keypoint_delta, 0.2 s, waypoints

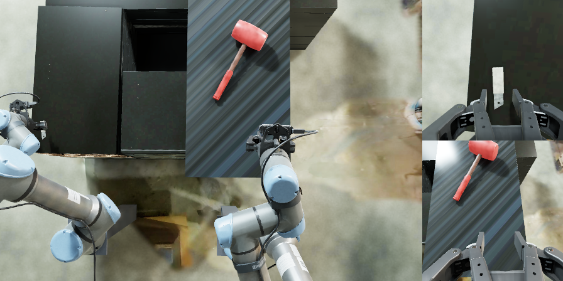R 171 1094 97, 3 89 46, 100 -2 -3, 47. L -765 1598 173, 0 100 0, 99 0 11, 41. Camera 1653, 0 100 7, 100 0 0

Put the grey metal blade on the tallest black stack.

R500500500495500500504500500 L500500499504500502495501502
